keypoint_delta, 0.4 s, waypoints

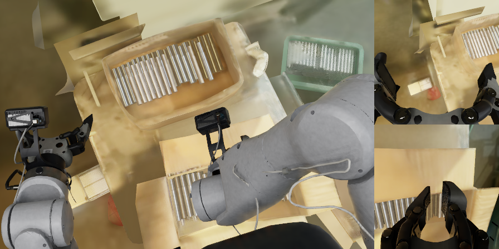R 122 1046 127, 23 86 46, 90 -37 25, 17. L -258 925 169, -7 56 82, 99 -2 10, 121. Camera 1170, 0 99 17, 100 0 0

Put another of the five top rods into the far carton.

R544559430517496502508496499
